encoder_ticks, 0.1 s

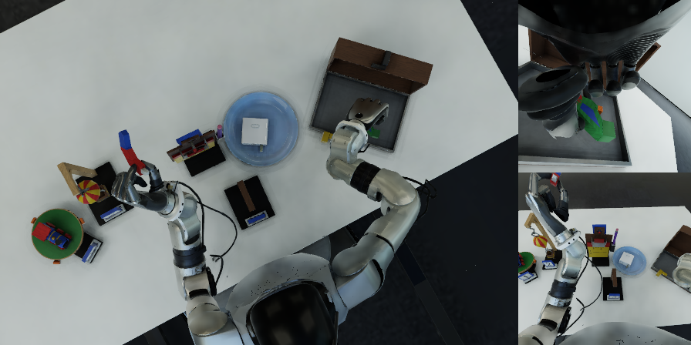R joints -33 -58 62 3 -56 77 61, 272 -327 52, -20 -17 -97, -64 77 0, 26, tips -5 -71 136, -6 -111 134, 5 -76 88, 19 -80 86, 30 -85 75. L joints -23 7 -9 -8 34 0 56, 336 136 361, 72 -38 59, -10 78 62, 11, tips 0 83 132, -3 107 131, 7 79 84, 22 81 85, 36 82 77. Camera 183 -22 1339, 6 -3 -100, -40 -92 0
1677,1392,2750,2078,1410,2926,2739,26,-5,-71,136,-6,-111,134,5,-76,88,19,-80,86,30,-85,75,1786,2123,1948,1961,2434,2045,2685,11,0,83,132,-3,107,131,7,79,84,22,81,85,36,82,77

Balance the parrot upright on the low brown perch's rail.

1661,1370,2763,2054,1396,2936,2771,0,-6,-71,136,-6,-111,134,5,-76,88,19,-80,86,30,-85,75,1786,2123,1948,1961,2434,2045,2685,0,0,83,132,-3,107,131,7,79,84,22,81,85,36,82,77
